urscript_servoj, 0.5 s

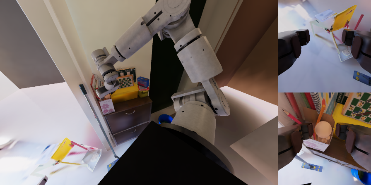R joints 47 89 119 90 -88 39 87, 661 -286 220, 71 -18 -68, -16 -98 9, 75. L joints -80 -89 106 -99 19 44 -27, 667 430 -233, 74 0 -67, 2 -100 2, 102. Torso joints 217. Base. Head -50 36. Camera 33 -46 670, 54 -61 -58, -75 -66 -1
servoj([0.8252, 1.5472, 2.0769, 1.5653, -1.5339, 0.6800, 1.5184]) # right
rq_move(66) # right
servoj([-1.3909, -1.5575, 1.8527, -1.7336, 0.3297, 0.7663, -0.4662]) # left
rq_move(0) # left
set_torso([0.217])
set_base([0.000, 0.000, 0.0000])
set_head([-0.8719, 0.6284])

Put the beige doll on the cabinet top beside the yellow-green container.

servoj([0.8152, 1.5514, 2.0694, 1.5603, -1.5409, 0.6722, 1.5265]) # right
rq_move(67) # right
set_base([0.000, 0.000, 0.0003])
